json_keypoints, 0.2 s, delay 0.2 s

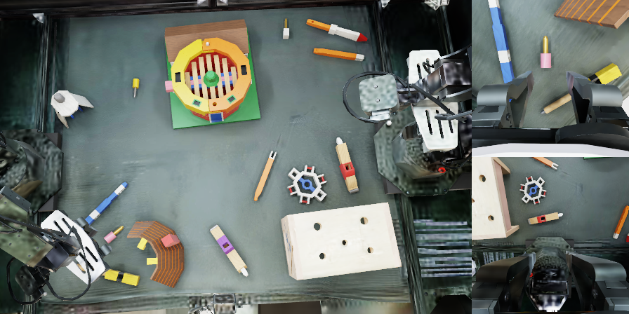R 0 -322 285, 0 6 -100, 100 1 1, 39. L -169 258 71, 4 -6 -100, -76 -65 1, 38. Camera -191 -26 901, 23 -2 -97, -5 -100 0
{"right": {"points": [-0.3, -329.0, 404.8, -29.3, -322.5, 284.9, 29.9, -322.2, 285.2]}, "left": {"points": [-173.5, 265.5, 190.6, -191.2, 239.0, 71.3, -146.7, 276.7, 70.6]}}

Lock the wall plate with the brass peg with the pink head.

{"right": {"points": [-0.4, -319.4, 396.3, -29.5, -319.1, 276.1, 30.0, -318.5, 276.4]}, "left": {"points": [-170.5, 266.3, 184.1, -188.7, 239.4, 64.8, -143.7, 277.9, 64.0]}}
